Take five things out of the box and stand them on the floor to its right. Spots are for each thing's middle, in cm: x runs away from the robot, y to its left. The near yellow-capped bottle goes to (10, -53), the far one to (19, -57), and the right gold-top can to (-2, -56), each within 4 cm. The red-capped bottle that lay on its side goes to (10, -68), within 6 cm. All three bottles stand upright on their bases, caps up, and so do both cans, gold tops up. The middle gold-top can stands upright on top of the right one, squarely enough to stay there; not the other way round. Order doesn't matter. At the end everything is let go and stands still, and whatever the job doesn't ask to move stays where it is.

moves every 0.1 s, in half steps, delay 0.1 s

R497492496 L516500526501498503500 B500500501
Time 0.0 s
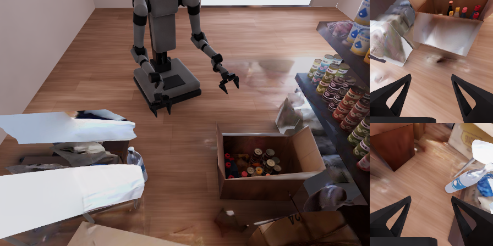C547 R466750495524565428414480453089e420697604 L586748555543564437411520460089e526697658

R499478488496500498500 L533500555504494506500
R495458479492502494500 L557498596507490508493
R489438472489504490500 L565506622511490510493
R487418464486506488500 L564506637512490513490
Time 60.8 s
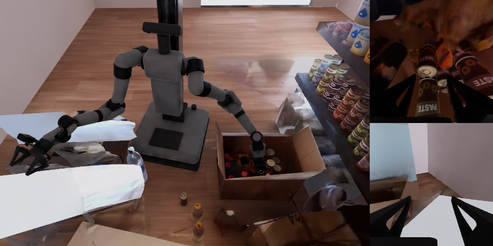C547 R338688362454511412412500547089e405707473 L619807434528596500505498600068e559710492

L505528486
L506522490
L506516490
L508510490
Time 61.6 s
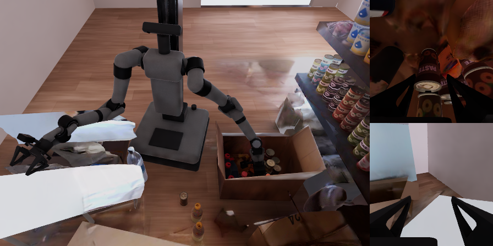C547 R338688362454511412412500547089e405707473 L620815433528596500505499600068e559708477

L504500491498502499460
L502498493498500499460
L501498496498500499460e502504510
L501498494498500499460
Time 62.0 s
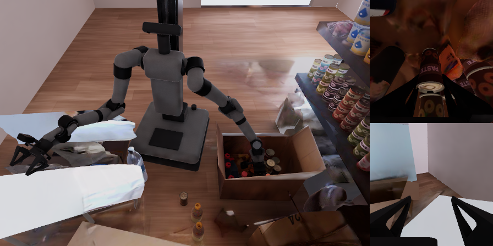C547 R338688362454511412412500547089e405707473 L620815431528596499506500600048e559708476

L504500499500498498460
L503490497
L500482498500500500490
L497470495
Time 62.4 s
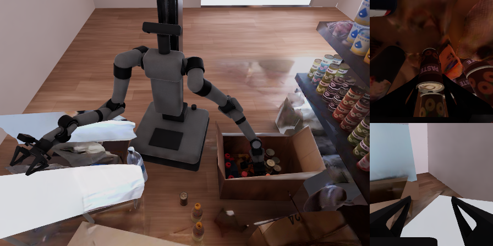C547 R338688362454511412412500547089e405707473 L620813431529596499505500600048e559709480

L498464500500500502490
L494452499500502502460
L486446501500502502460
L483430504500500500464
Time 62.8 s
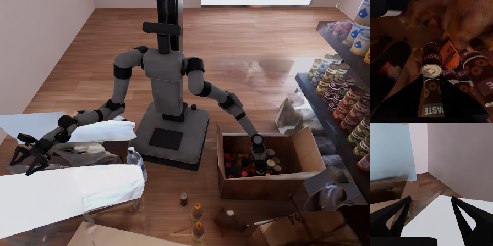C547 R338688362454511412412500547089e405707473 L620803429529596498506500600015e560709491

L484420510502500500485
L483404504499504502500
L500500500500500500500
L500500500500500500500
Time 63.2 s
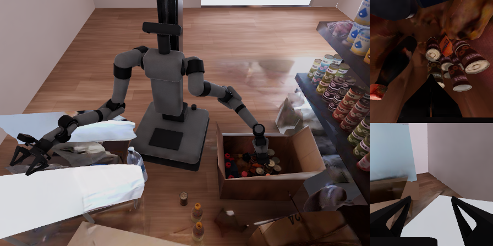C547 R338688362454511412412500547089e405707473 L619788429529596497506501600000e559709501

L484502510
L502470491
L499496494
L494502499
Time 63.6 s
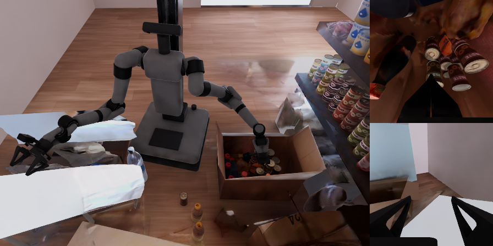C547 R338688362454511412412500547089e405707473 L619788430529596498506500600000e559709501

L494504499
L494516499500502500540
L495530497500502500540
L500536498500500498540
L505532497500500498537
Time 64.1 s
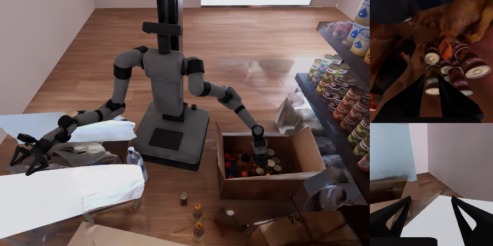C547 R338688362454511412412500547089e405707473 L617794430528596499506499600042e559710499

L504528493498500499524
L505530495498500499511
L507530494
L505530495
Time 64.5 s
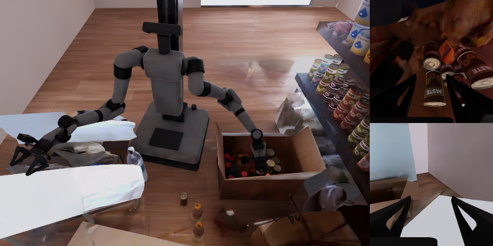C547 R338688362454511412412500547089e405707473 L617800430528596499506500600065e559710496

L506526492
L508524492
L509524494
L509522494
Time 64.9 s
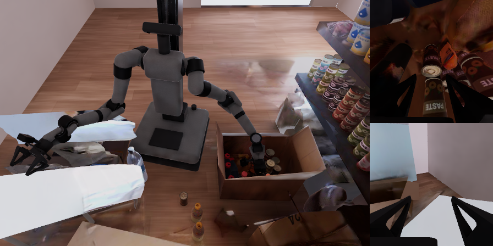C547 R338688362454511412412500547089e405707473 L618806430528596499506500600065e560710491

L506520492
L506518492
L506514492
L507512494
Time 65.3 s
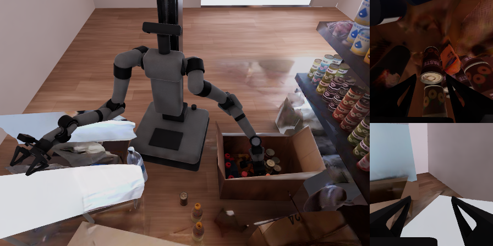C547 R338688362454511412412500547089e405707473 L618810430528596499506500600065e559710486

L506510492
L507510494
L507508494
L507508494
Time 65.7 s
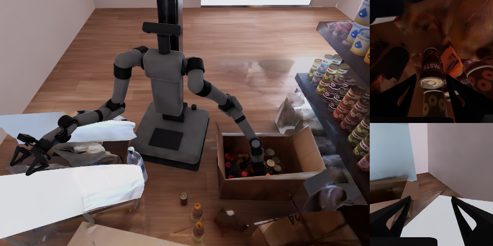C547 R338688362454511412412500547089e405707473 L618813430528596499506500600065e559709481

L505506495
L504506493
L504504493498500499460
L503502495498500499460
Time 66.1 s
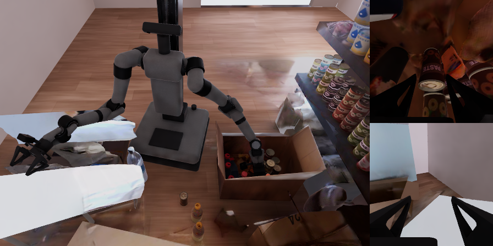C547 R338688362454511412412500547089e405707473 L619815430529596499506499600052e559708477

L503498495498500499460
L501498498500502498460
L501498494498502500460
L503500497498500500460
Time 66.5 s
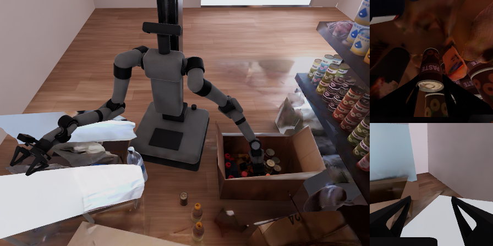C547 R338688362454511412412500547089e405707473 L619815429529596498507500600047e559708478

L502490501
L499480494
L497470497
L495468505503500503490
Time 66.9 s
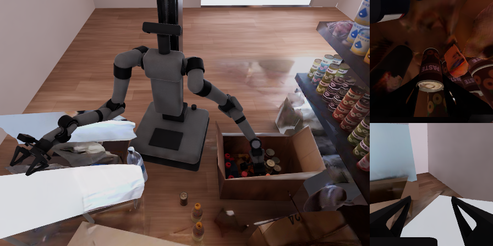C547 R338688362454511412412500547089e405707473 L619811428529596497507501600047e559709483

L489456505
L488446501
L487428499
L485420506502500500490
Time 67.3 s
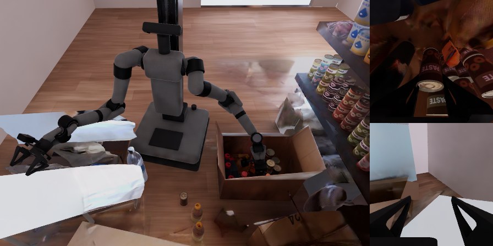C547 R338688362454511412412500547089e405707473 L618801428529596498506500600047e560709493

L487400499500504500490
L486390495497506503490
L486378475491514506490
L482374459489520507490
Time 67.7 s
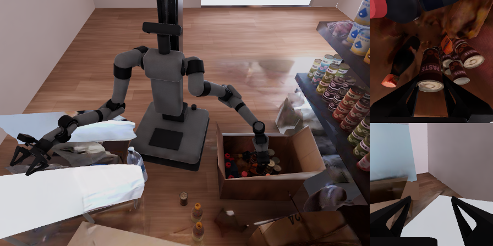C547 R338688362454511412412500547089e405707473 L616776426527596494510503599047e560708503

L477386456487522505490
L479394456486522501490e498502490
L479420466488520501490e495508487
L482434467486516503490
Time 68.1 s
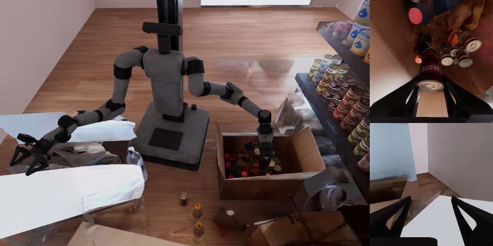C547 R338688362454511412412500547089e405707473 L613757419524596484523511597047e561707504

L488464482493508504490
L496486493
L497498495
L496496493
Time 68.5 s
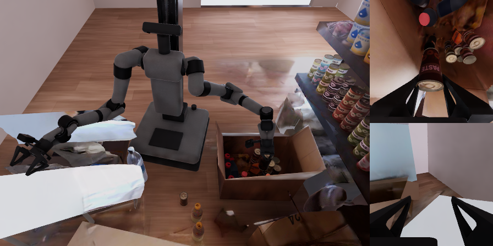C547 R338688362454511412412500547089e405707473 L611751417522595479526515595047e560707503

L496496493
L496498493
L497498497
hold
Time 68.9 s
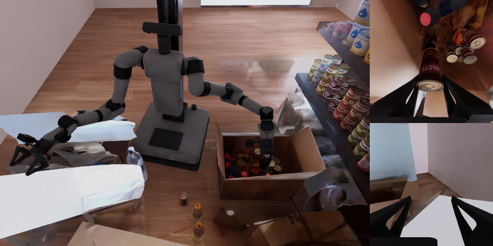C547 R338688362454511412412500547089e405707473 L611750416521595479527515595047e560707503

hold
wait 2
L483476488494510499490
L466452477488520501490
L446420464482532502490
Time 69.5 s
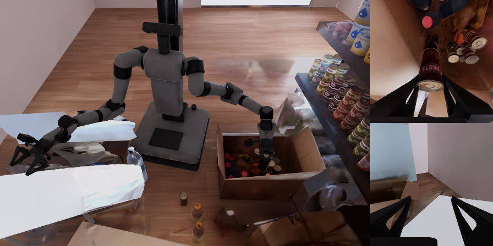C547 R338688362454511412412500547089e405707473 L607745413519594473534520592047e561706503

L435408462480538503490
L419398454478540503490
L415400453478538503490
L404412445483534504490
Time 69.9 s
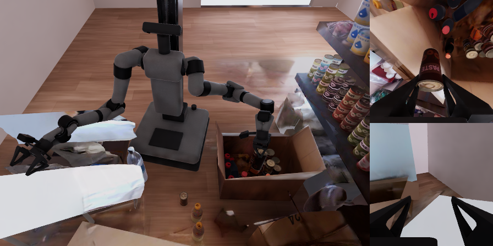C547 R338688362454511412412500547089e405707473 L591726405505590456556534575047e563703502

L401420438485530506490
L391440425491524506490
L388460418498518507490
L383482417506510507490
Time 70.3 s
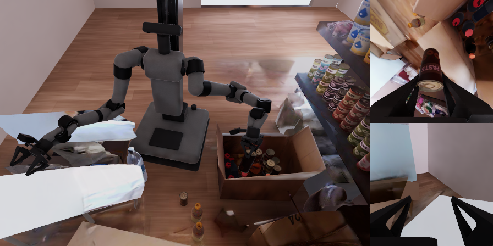C547 R338688362454511412411500547089e405707473 L572715393494587450566540563047e567700496

L383490417508504506490e538450435
L379510426514498505490e539438433
L379524432517494502490
L379540451519492502490
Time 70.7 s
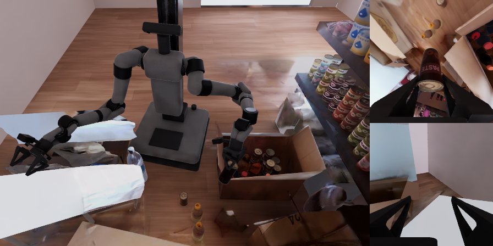C547 R338688362454511412411500547089e405707473 L544718377488592462564536568047e574689480

L387538459515490501490
L401540474510490500490
L412542484507492496490
L419552497504494493490e479480437
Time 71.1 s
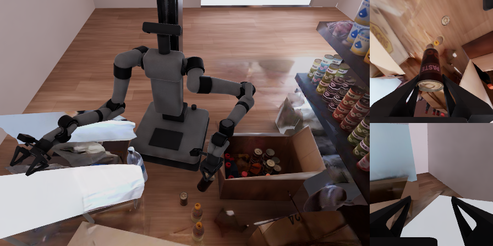C547 R338688362454511412412500547089e405707473 L524729374490596473559528576047e576678467

L414558502502496489490
L407570516499502488490
L410586528499506486490
L430604544501512479490
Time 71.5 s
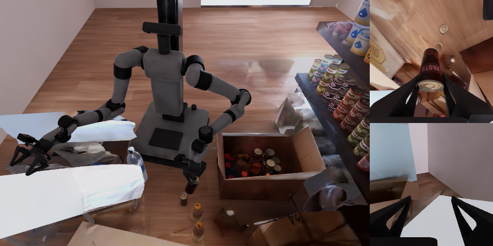C547 R338688362454511412412500547089e405707473 L506747379502597476563517576047e568685459

L441610553503516477490e451556493
L459598545503516477490e459540491
L471584534501514479490
L485564514498508484490
